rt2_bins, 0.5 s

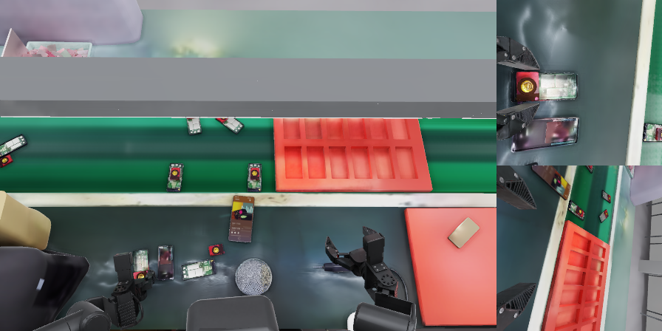R 369 -325 190, 78 23 -59, 27 -96 -2, 108. L 267 307 16, 47 7 -88, 16 -99 0, 57. Camera 67 -26 1334, 41 -1 -91, 0 -100 1

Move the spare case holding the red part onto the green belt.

0 128 128 128 128 128 128 0 128 128 128 128 128 128 163
